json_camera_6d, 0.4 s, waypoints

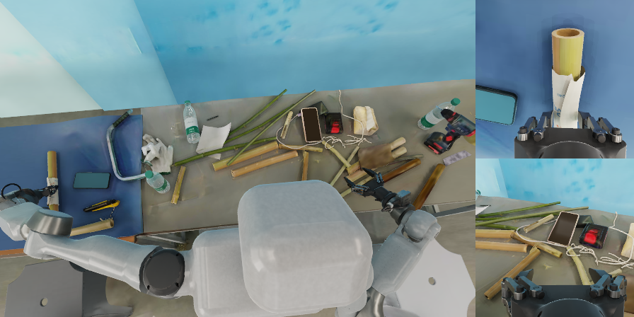R 474 60 1097, -38 -50 78, 89 -42 16, 89. L -830 131 1206, -13 -15 98, -96 26 -9, 40. Camera 1198, -1 -34 -94
{"right": {"position": [0.474, 0.060, 1.097], "rotation": [-0.247, -0.755, -0.607, 0.892, -0.422, 0.161], "gripper": 0.089}, "left": {"position": [-0.830, 0.131, 1.206], "rotation": [0.237, 0.955, 0.179, -0.963, 0.255, -0.085], "gripper": 0.040}}

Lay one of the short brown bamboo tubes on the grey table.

{"right": {"position": [0.474, 0.060, 1.097], "rotation": [-0.247, -0.755, -0.607, 0.892, -0.422, 0.161], "gripper": 0.089}, "left": {"position": [-0.830, 0.130, 1.206], "rotation": [0.237, 0.955, 0.179, -0.963, 0.255, -0.084], "gripper": 0.064}}
